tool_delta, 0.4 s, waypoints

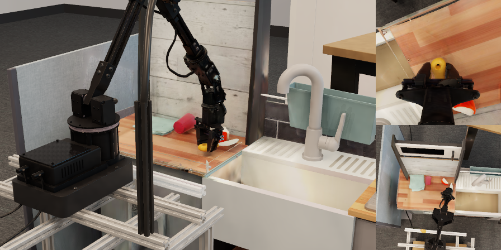R 48 509 1328, -1 100 -1, -60 0 80, 25. Camera 534, 0 33 94, 100 0 0

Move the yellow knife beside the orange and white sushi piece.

R497502510499499501475
